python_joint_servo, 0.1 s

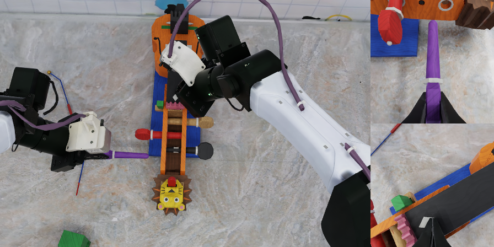R joints 31 119 105 -43 -18 -23, 432 6 152, 31 52 -80, 86 -52 0, 0. L joints -6 99 67 -49 43 83, 318 158 103, 6 -69 -72, -100 0 -8, 11. Camera 1 8 841, 47 -2 -88, 1 -100 2
right.servo_j([0.535, 2.075, 1.840, -0.746, -0.308, -0.399])
right.gripper.move(0.000)
left.servo_j([-0.110, 1.722, 1.168, -0.856, 0.745, 1.452])
left.gripper.move(0.011)

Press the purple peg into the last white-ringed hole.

right.servo_j([0.535, 2.101, 1.819, -0.800, -0.292, -0.399])
left.servo_j([-0.142, 1.746, 1.146, -0.849, 0.793, 1.411])
left.gripper.move(0.000)
